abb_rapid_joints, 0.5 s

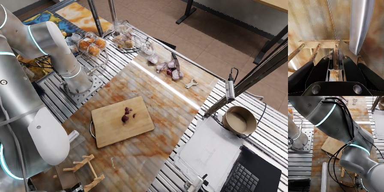R joints -24 -29 0 103 0 41 -12, 522 -347 110, 0 0 -100, -21 -98 0, 10. Camera 658 -83 790, -31 34 -89, 75 67 0
MoveAbsJ [-24.1,-28.8,0.2,102.7,0.0,41.2,-12.2], vmax, fine, tool0;
g_MoveTo 10.1;

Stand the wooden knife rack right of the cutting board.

MoveAbsJ [-24.1,-29.8,0.2,103.0,0.0,42.5,-12.3], vmax, fine, tool0;
g_MoveTo 0.0;
